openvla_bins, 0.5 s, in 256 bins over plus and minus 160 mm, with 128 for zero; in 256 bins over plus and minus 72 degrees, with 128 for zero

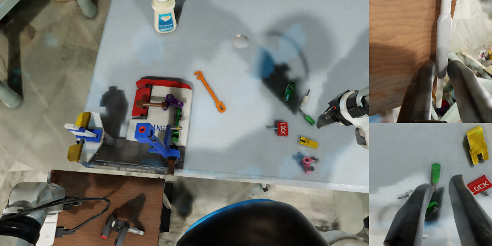R 317 -17 653, -16 17 97, -78 57 -23, 26. L -316 175 654, -43 22 87, -90 -13 -42, 11. Camera 661, 0 -35 -94

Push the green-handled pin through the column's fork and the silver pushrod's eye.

128 128 128 128 128 128 83 127 123 115 128 128 127 0
